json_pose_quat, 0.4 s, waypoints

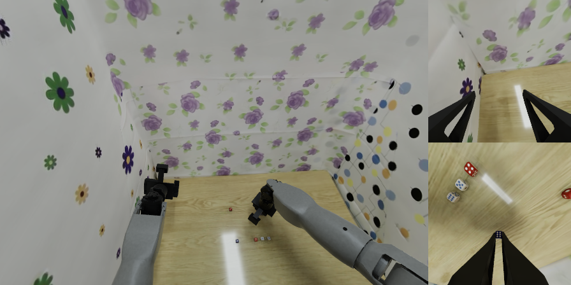R 537 -162 49, -1 1 -100, 67 74 0, 11. L 605 275 209, 79 6 -60, -4 -99 -14, 89. Base. Camera 156 60 930, 69 0 -73, 0 -100 0
{"right": {"position": [0.537, -0.162, 0.049], "rotation": [0.005, -0.359, -0.933, -0.003], "gripper": 0.011}, "left": {"position": [0.605, 0.275, 0.209], "rotation": [0.054, -0.895, 0.046, -0.441], "gripper": 0.089}, "base": [0.000, 0.000, 0.000]}

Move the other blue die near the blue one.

{"right": {"position": [0.505, -0.105, 0.049], "rotation": [0.197, -0.404, -0.889, -0.090], "gripper": 0.007}}
